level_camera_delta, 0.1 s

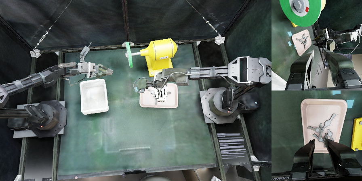R 107 947 308, -6 100 -3, -3 3 100, 25. L -132 827 377, 94 31 11, 32 -93 -18, 24. Camera 1044, -1 95 32, 100 1 0

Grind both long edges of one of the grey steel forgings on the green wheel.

R505499505502493496500 L509493510487496482499
